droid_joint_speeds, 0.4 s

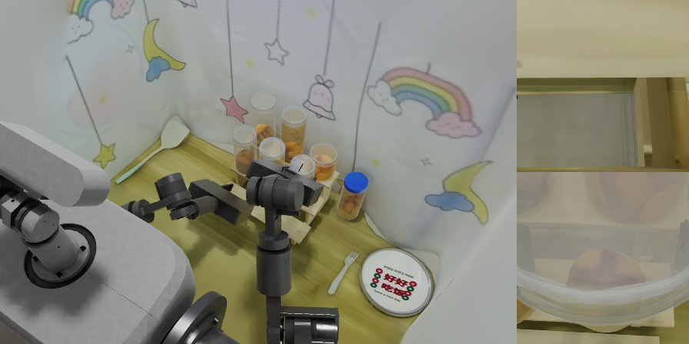R joints 132 -107 -113 -97 -17 100 19, 547 -93 216, 70 0 -71, 1 -100 1, 65. L joints 57 95 134 90 11 -83 -42, 499 69 58, 72 -3 -70, 4 100 0, 79. Camera -69 -349 1176, 49 31 -82, 52 -85 -1

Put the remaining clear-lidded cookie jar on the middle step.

[0.05, 0.10, -0.11, -0.01, 0.12, 0.03, 0.14, 0.43, -0.01, -0.01, 0.01, 0.00, -0.01, -0.01, -0.01, 0.16]
